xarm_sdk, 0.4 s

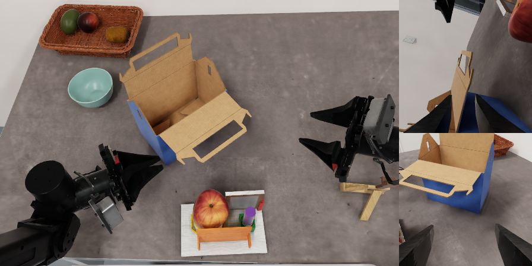R 293 -179 205, 46 80 -38, 87 -50 -1, 59. L 248 118 160, 41 -91 -7, -29 -6 -96, 22. Camera -1 1 710, 50 5 -87, 0 -100 -5
right.set_servo_cartesian([293.3, -178.9, 204.7, -178.5, -67.9, 58.7])
right.set_gripper_position(574)
left.set_servo_cartesian([248.0, 118.0, 160.0, -94.3, -16.6, -154.3])
left.set_gripper_position(211)

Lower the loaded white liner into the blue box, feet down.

right.set_servo_cartesian([293.4, -178.8, 204.6, -178.6, -67.8, 58.8])
right.set_gripper_position(577)
left.set_servo_cartesian([204.0, 83.5, 159.0, -122.3, -45.4, -137.3])
left.set_gripper_position(218)
